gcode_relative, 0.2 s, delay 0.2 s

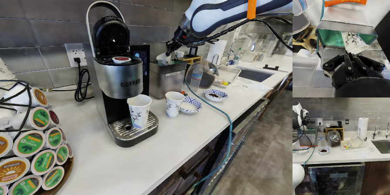R 877 101 263, 60 2 -80, -8 100 -4, 8. Camera 333 618 379, 72 -49 -50, -55 -84 3

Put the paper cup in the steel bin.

G91 G1 X0.9 Y-0.3 Z-21.7 A-0.4 B1.9 C-0.3 S0.2
